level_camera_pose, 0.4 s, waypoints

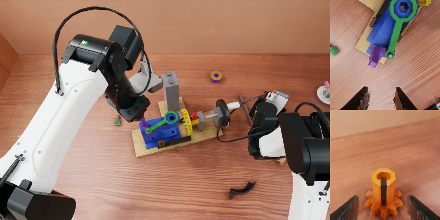R 346 712 427, 52 26 82, 84 1 -54, 47. L -107 508 280, 12 99 8, 71 -3 -71, 26. Camera 754, -5 87 49, 100 6 0
R587678357552526582584501446047 L473627320512599508571497429026

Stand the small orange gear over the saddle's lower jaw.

R589678362551526582585500447047 L473627320512599508571497429027
